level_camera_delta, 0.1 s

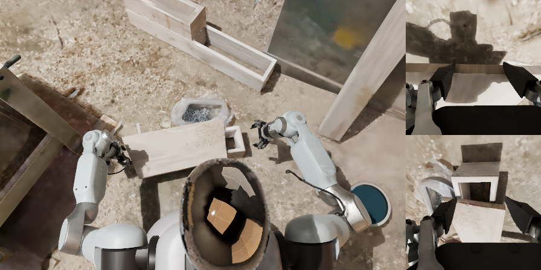R 228 1322 470, -33 93 17, 9 21 -97, 71. L -336 1424 405, 20 97 10, -44 0 90, 71. Camera 1552, 1 94 34, 100 -1 0

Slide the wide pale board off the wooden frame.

R500500500500500500499 L519499503500500499499
